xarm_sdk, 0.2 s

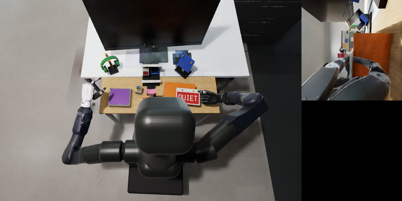R 396 -287 86, 35 93 10, 3 10 -99, 5, tips 15 101 168, 16 126 182, 0 92 117, -19 97 119, -36 103 117. L 388 323 245, 67 -69 -28, 58 25 77, 57, tips -5 84 166, -4 156 177, 10 97 113, 24 100 112, 41 104 109. Camera -16 19 1138, 31 1 -95, 0 -100 -1
right.set_servo_cartesian([395.7, -287.3, 86.2, -84.3, 0.5, -20.7])
right.set_gripper_position(47)
right.move_thumb(14.9, 101.4, 167.5)
right.move_index(16.2, 126.2, 181.6)
right.move_middle(0.0, 92.2, 116.8)
right.move_ring(-18.6, 97.0, 119.4)
right.move_little(-35.9, 102.9, 116.5)
left.set_servo_cartesian([387.5, 322.8, 244.8, 110.2, 34.6, 55.7])
left.set_gripper_position(500)
left.move_thumb(-4.9, 84.3, 165.8)
left.move_index(-4.0, 155.7, 176.7)
left.move_middle(9.7, 96.9, 112.6)
left.move_ring(24.4, 100.0, 112.0)
left.move_little(41.2, 103.7, 108.6)

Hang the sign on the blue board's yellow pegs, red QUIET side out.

right.set_servo_cartesian([395.3, -286.1, 85.7, -84.2, 0.1, -20.7])
right.set_gripper_position(0)
left.set_servo_cartesian([387.5, 322.8, 244.8, 110.0, 34.6, 55.7])
left.set_gripper_position(539)
left.move_thumb(-4.8, 84.8, 165.8)
left.move_index(-3.9, 155.0, 176.7)
left.move_little(41.2, 103.7, 108.5)
